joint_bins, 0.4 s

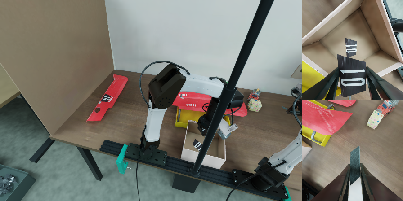R joints -38 87 81 -73 -28 -67, 287 -370 226, 42 27 -87, 53 -85 -1, 16. L joints -61 97 77 -72 3 67, 139 -12 138, -7 1 -100, -80 60 6, 49. Camera -355 126 725, 72 20 -67, 27 -96 0

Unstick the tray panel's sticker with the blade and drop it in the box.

128 128 128 128 128 128 1 124 133 102 158 127 128 98
